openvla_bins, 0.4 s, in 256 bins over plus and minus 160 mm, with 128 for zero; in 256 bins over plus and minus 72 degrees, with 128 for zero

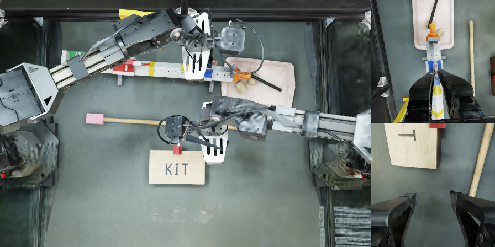R 71 58 786, 1 37 93, 1 -93 37, 42. L 59 -160 752, 42 12 90, -7 99 -10, 3. Camera 897, 1 -10 -99

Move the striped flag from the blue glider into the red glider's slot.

128 128 128 128 128 128 182 106 121 116 129 128 128 0
